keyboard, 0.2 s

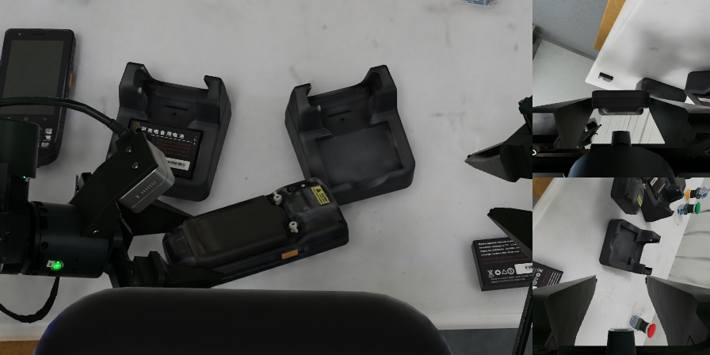R 174 708 400, -57 65 50, -42 -76 51, 52. L -63 771 377, 86 48 17, -34 31 89, 68. Camera 849, 0 87 50, 100 0 0

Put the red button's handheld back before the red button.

R> a11 r6 w3 i4 e3 j7 z10 L> d1 r10 w2 k6 q4 l3 x41
